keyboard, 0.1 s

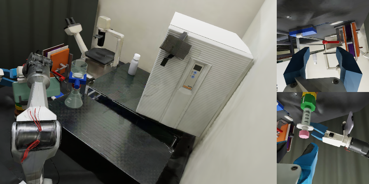R -356 499 728, -45 63 63, -82 -1 -58, 39. L -473 651 897, 66 40 63, -64 -14 76, 60. Camera 786, 15 51 85, 96 -29 0

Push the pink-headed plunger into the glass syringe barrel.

R> d2 r6 s3
